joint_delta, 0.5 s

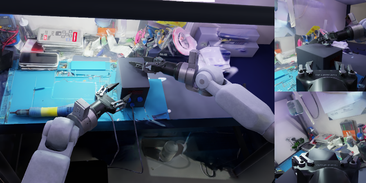R joints -20 62 -28 70 70 -17 -21, 679 32 136, 54 81 -24, 69 -59 -42, 90. L joints 69 -60 -21 -100 -24 12 31, 552 86 116, 69 -70 -17, -71 -70 0, 63. Camera -4 212 864, 58 -19 -80, -12 -98 14

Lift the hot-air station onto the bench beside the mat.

R499500500501500500501499 L493496504509501497502501
